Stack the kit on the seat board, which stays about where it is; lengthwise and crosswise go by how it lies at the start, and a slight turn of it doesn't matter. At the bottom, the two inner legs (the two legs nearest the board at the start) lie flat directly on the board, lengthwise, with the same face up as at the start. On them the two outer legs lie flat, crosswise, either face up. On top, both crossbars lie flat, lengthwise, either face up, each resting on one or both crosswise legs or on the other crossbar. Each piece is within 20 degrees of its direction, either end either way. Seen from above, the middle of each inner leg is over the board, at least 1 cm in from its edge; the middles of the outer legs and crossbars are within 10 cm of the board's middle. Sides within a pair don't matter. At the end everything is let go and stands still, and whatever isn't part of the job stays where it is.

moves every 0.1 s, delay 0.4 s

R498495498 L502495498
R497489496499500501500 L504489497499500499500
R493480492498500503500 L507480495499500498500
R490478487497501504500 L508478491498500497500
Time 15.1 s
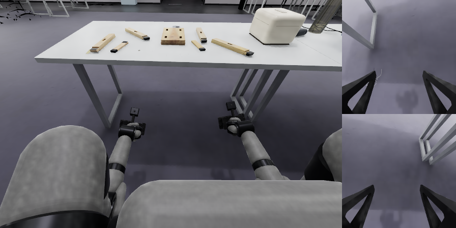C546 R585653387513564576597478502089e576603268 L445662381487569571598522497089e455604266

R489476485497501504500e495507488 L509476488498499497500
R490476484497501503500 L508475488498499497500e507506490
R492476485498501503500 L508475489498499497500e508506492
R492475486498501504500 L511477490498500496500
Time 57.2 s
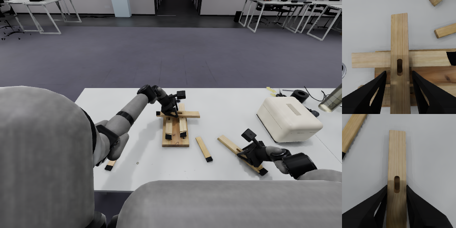C547 R583652330463582545577500564034e596598222 L510638381558582499499500400049e454579295

R491480504500494500490 L474515479497489501500
R483473505499490501490 L474506479498487500500
R481464510501488500490 L468502477499485501500
R490474509501492499490e516488513 L477507483498490501500
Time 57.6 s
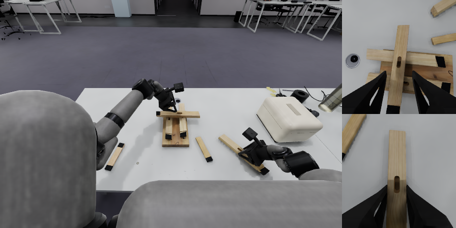C547 R584649330464582545578499563034e597597222 L505628378557581509513502401049e445581289

R484482509500492500490e517487517 L481508482498492501500
R476483511500490500490 L478504481499489500500
R469478516501488500490 L472504478499487501500
R477481513501491500490 L479508481498490501500
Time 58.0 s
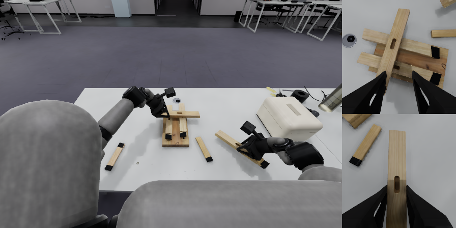C546 R579641331459582540570500572034e603595225 L496630370555582517528501404049e439585278

R477488513501491499490 L480508480498491500500
R470494514500488500490 L475504478499488500500
R467494517500487499490e513481539 L470506475499486501500
R485492518502492498490e511482529 L481509478498490501500
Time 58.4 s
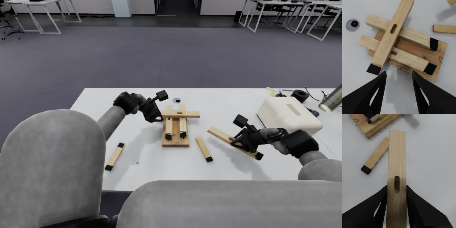C546 R571635335454582534560500580034e609591233 L488630364553581524541501409049e434588269

R483491517503491498490 L481509478497491500500e492501477
R476497517501489499490 L476504477498488500500e493502473
R468497517501487499490 L469505475498486501500
R481491519502492499490 L483508478497491500500
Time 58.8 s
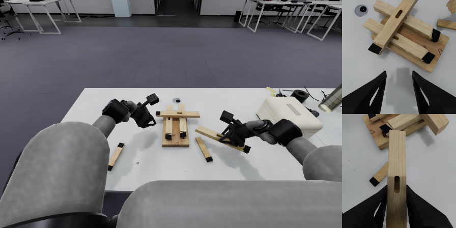C546 R556633339448582525545502589034e612586246 L478631357548581533555502417049e430591258

R478491518502491500490 L483511478497491500500
R473497516501489500490 L477509477499488500500
R466496517501487500490e486494534 L473511474499486500500
R477493515502491500490e490493525 L486513478497491499500e505504476
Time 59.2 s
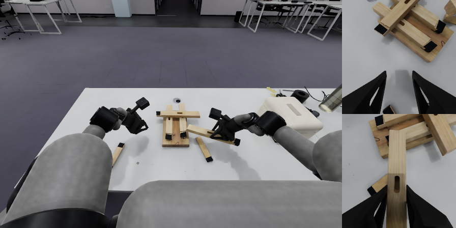C547 R545633345445582517532501595034e610582258 L467630351543581540567501426049e428593248

R478492517502491500490 L485513479497490499500e505503477
R472496517501489500490 L477512478499488500500
R464497516500487500490 L472516475499486501500
R474493513501491500490 L486516478497491499500
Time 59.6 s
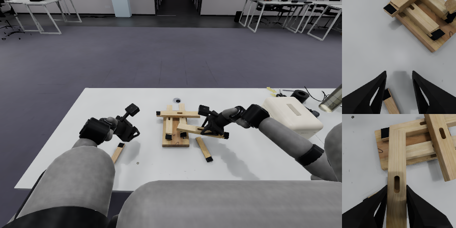C547 R535633349443582510519502598034e606582267 L459632344537581545576501435049e430596239

R476493515501495500490 L484512481498491500500
R474497514 L479511481499490500500
R470498512500497500490 L478512480499490501500
R474495511 L486513480499491499500
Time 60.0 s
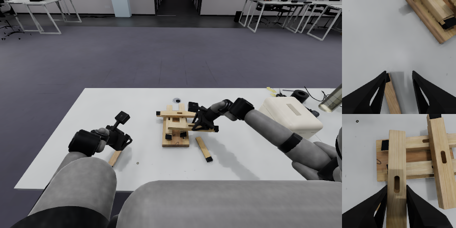C546 R526634353442582502506501600034e601582276 L452637336530581550585500448049e433597228

R486496509 L492507488500494499500
R489498506 L493506491499494499500
R489500504 L493506491499493500500
R489499505 L492506491499493500500
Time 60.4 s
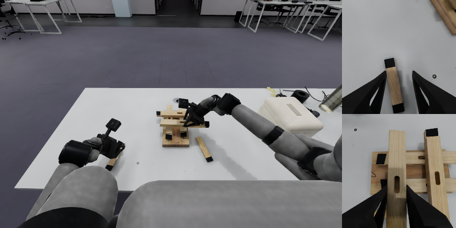C547 R514632360442581501502500600034e592583284 L441641330522582553592501460049e435597222

R490498505 L494507490499494499500
R492498504 L494505491499495500500
R493499503 L495505492499495500500
R493499504 L495504493499495500500
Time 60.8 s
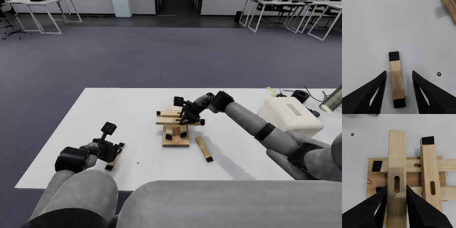C547 R511632361442581500501500600034e588583286 L439642328519581555594501466049e437598219

R493499505 L494504492499494500500
R495498503 L496504493498496500500e499496496
R498498501 L500504494e497496498
L499502496
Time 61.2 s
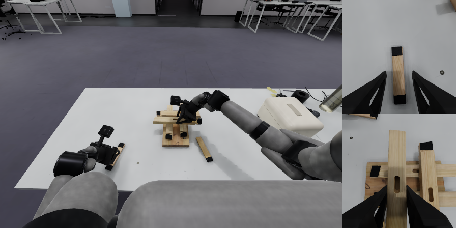C547 R508632363442581500501500600034e586583288 L437643326516581556596501472049e440599217

L498502496
L499503496
L500503496
L500502496
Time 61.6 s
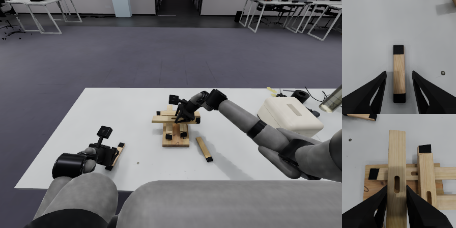C547 R506632364442581500501500600034e584583289 L436643326515581557597500475049e440599216

L500501498
hold
hold
hold
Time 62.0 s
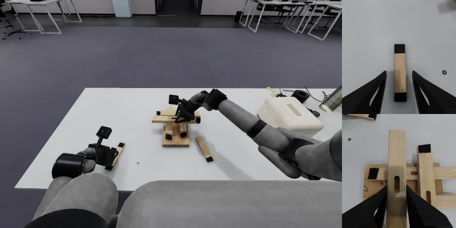C547 R506632364442582501501500600034e584583289 L435644325514581557597501476049e440599216

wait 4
R500504500 L501503500
R500509500 L502507501
R500514499 L502510503
R498515498 L501510505
R498515498 L500509505
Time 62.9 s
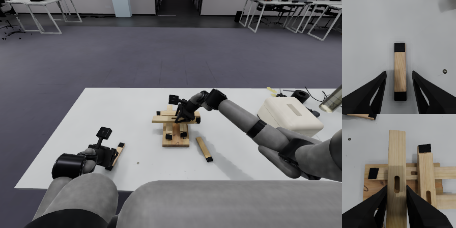C547 R506633364443582500501500600034e584583289 L435645325514582556597500476049e440599216

R499512499 L500507505
R499506500 L499503506
R499504500 L499503505
R499502500501500501519 L499501505e494495502
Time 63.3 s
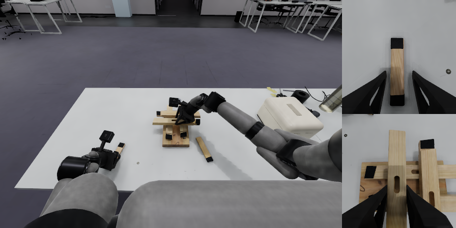C547 R506637364443582500501501600034e583584289 L437650324514583554597499476049e440599216

R499501500501500500519 L499499504e493495501
R500498500501500500515 L500498503502501501465
R500495500 L500498503502500500465
R500484500 L500498502501500500478
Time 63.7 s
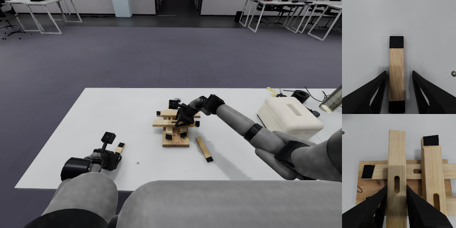C547 R506640364443582500500501600036e582584289 L437653325514583555597499477049e440599217

R499473499 L500498502501500500487
R503476498500505501496 L501490502501500500487
R507487494500510501500 L501482502501500500487
R514498488500513501500 L508472506500497500490
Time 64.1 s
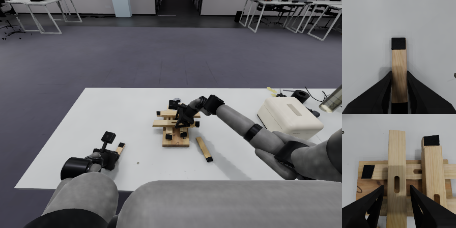C547 R506639364443582500501500600051e582584289 L436653325513582555597500476027e439598217

R519503484499514501500 L514468510500494499490e502505514
R521502484499515501500 L518463516502492499490e485495520
R513501490500509500500 L510475511501495500490
R511501489500508501500 L511481512500496502490
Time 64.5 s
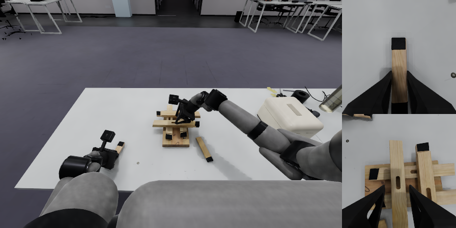C547 R508631362443582507511499599047e586584286 L436649325512583555598501478027e438598218

R514500488500510501500 L520481516500494500490
R517501485499512501500 L526476522501493499490
R513502488499509500500 L516478519502495500490
R513500487500509501500 L520485520502496499490
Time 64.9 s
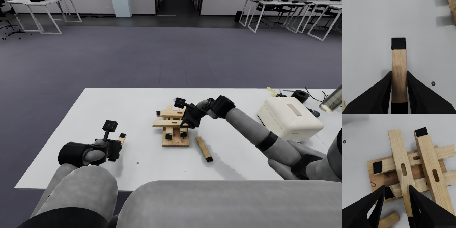C547 R514632358445582515525499597047e590588279 L442639330506582556599501487027e437599225

R517499486500511501500 L524490521501495500490
R520502483499513500500 L531490525501495499490e551521533
R513503486499509500500 L519490520502496499490
R512501486500509501500 L521493520
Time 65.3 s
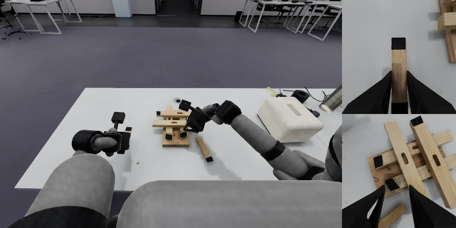C547 R519632353447582521537500593047e592591273 L450634336503582557600501494027e442604234

R517499486500512501500 L523497521
R519501482499513501500e502508474 L530496524
R512503485499509501500e503503482 L518494518
R513503487500509500500 L519495517
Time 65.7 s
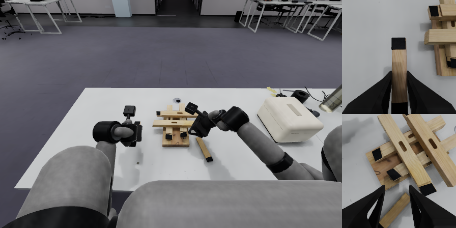C547 R526632349451582530552499586047e594595264 L460632344500582557600501499027e457610245

R516503486500511500500 L523497520
R518505482499513500500 L531495524
R512505486499509500500 L519493518
R512506491500509499500 L519494518
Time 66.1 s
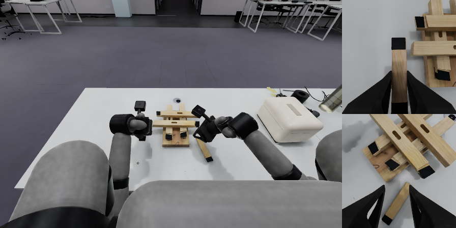C547 R531632344455582536563500578047e594598257 L469632351501582558600500499027e464611252

R511507494501511500500 L524496521e527494519
R508511490500513501500 L532495526e531492522
R504508492500509501500 L524492521502500498490
R501506496500509501500 L520492519
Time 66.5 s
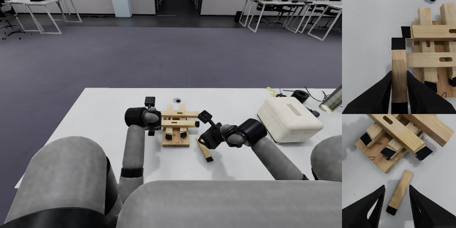C547 R537635339462582542574500568047e596599251 L478632358501582557600500499027e472611259

R501506500500510501500 L519494518
R501507499500510501500e485508491 L521494518
R503508498500508500500e489505493 L515493516e521492511
R500507497499506500500 L512494513e521492508
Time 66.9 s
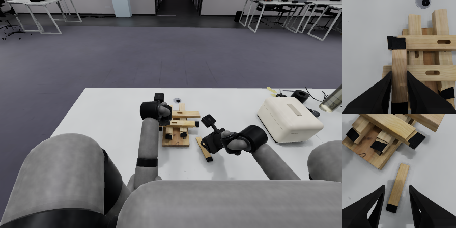C547 R540638337469582548583500556047e593601246 L488633366500583556600501499027e481608266

R500505498500504500500 L513494509501500497490
R501504499500506500500 L510496507
R501507498500508500500 L507496507
R500507498499508501500 L507496507
